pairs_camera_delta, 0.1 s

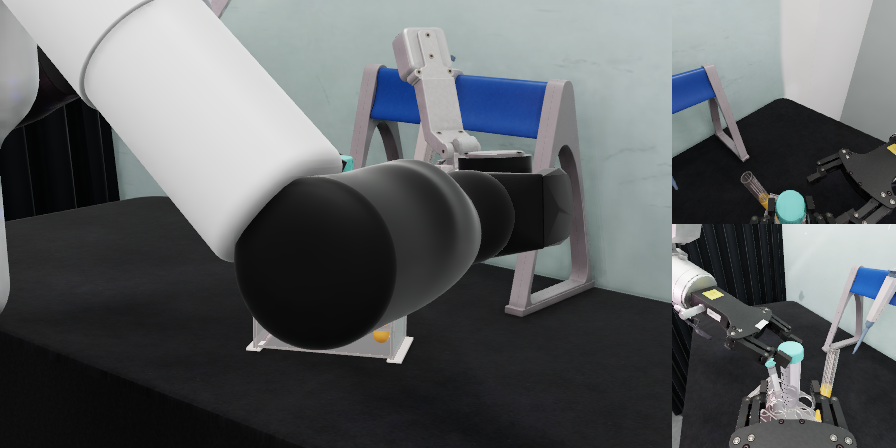R 19 -38 1106, -42 -8 91, 91 -10 41, 48. L -1 -66 1146, 90 42 14, 4 24 -97, 34. Camera 410, 1 -97 -23

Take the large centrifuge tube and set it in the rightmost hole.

R: position x=-9 y=-2 z=+21 rotation rx=+0.0 ry=+0.0 rz=+0.1 grip=-1 | L: position x=+0 y=+0 z=+0 grip=-10
